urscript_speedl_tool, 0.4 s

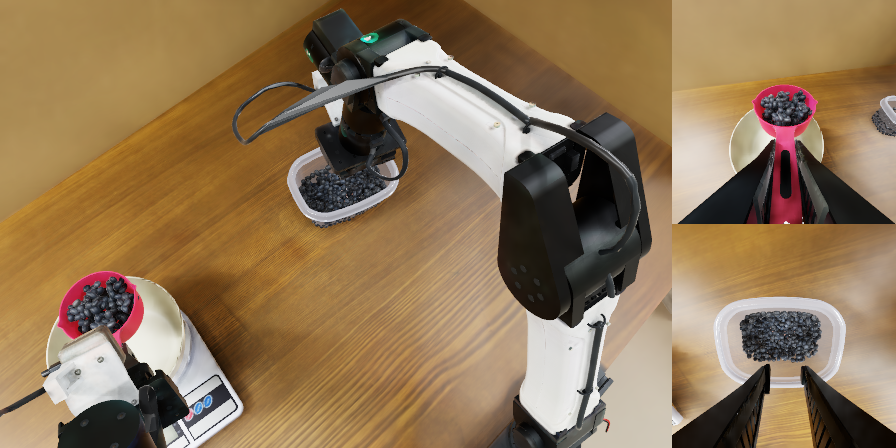R 23 630 391, -8 99 13, 90 2 44, 28. L -238 567 107, -45 46 77, 87 1 50, 19. Camera 745, 0 90 43, 100 0 0

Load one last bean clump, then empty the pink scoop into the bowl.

speedl(in_tool([0.000, 0.000, 0.000, 0.00, 0.00, 0.00]), a=5) # right
rq_move(176) # right
speedl(in_tool([-0.001, 0.002, 0.000, -0.01, 0.00, 0.02]), a=5) # left
rq_move(255) # left
